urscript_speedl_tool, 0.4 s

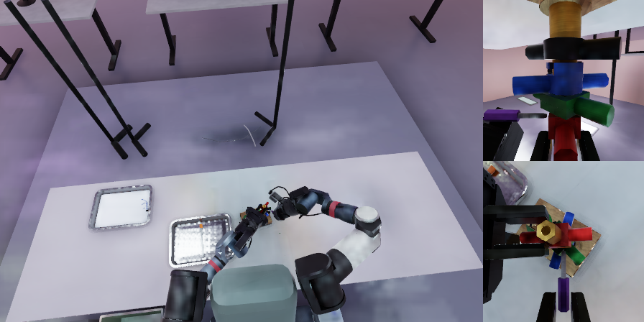R 148 1260 477, -49 86 12, 59 23 77, 10. L 84 1253 500, 58 19 79, -80 0 59, 19. Camera 1422, -2 85 53, 100 2 0

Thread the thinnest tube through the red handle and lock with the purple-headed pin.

speedl(in_tool([0.001, 0.000, 0.002, 0.02, -0.02, -0.01]), a=5) # right
rq_move(255) # right
speedl(in_tool([0.000, 0.000, 0.000, 0.00, 0.00, 0.00]), a=5) # left
rq_move(255) # left
